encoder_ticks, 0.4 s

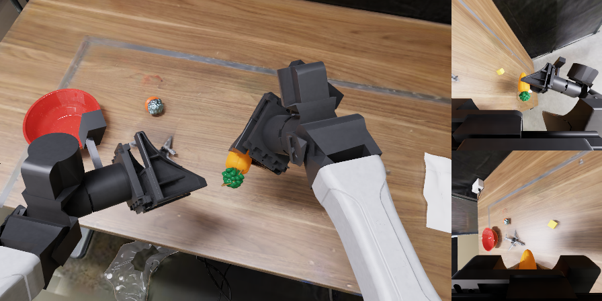R joints 26 125 123 -52 -13 43, 448 41 169, 42 45 -79, -11 -84 -54, 33. L joints 0 80 48 8 46 -53, 355 103 201, 64 -72 -28, -7 -42 91, 74. Camera 155 3 751, 45 10 -89, 22 -98 0
2339,3471,3443,1461,1898,2542,33,2047,2954,2594,2140,2571,1443,74

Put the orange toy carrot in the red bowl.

2346,3477,3445,1493,1876,2543,1,2040,2967,2580,2169,2552,1438,74
